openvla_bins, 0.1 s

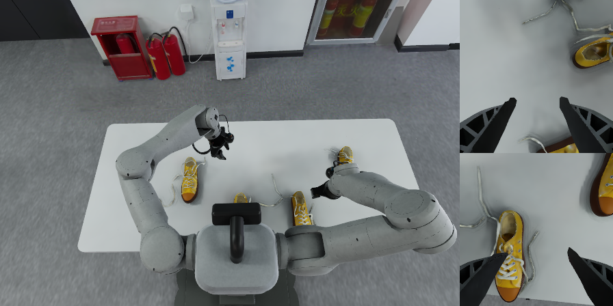R 394 174 1144, -1 34 94, 99 -9 4, 81. L -17 0 1229, 31 52 79, -25 85 -46, 59. Camera 1268, -2 -49 -87

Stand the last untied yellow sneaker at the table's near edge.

129 127 128 128 128 128 255 128 128 128 128 128 128 187
